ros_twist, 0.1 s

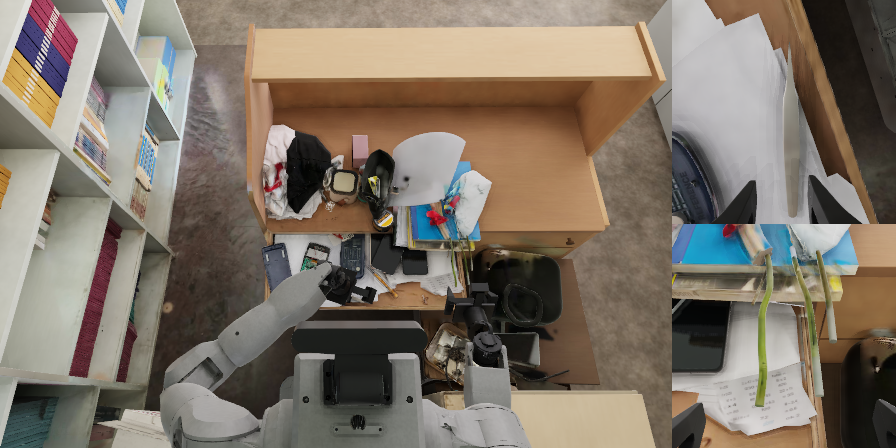R 375 -331 125, 85 0 -53, 0 -100 0, 90. L 394 0 32, 1 -26 -97, -93 36 -11, 27. Camera 57 27 1351, 39 1 -92, 0 -100 -1

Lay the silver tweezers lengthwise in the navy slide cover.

right_twist: {linear: {x: 0.000, y: 0.000, z: 0.000}, angular: {x: 0.00, y: 0.00, z: 0.00}}
right_gripper: {position: 0.089}
left_twist: {linear: {x: -0.020, y: -0.009, z: -0.033}, angular: {x: -0.01, y: 0.05, z: -0.05}}
left_gripper: {position: 0.027}
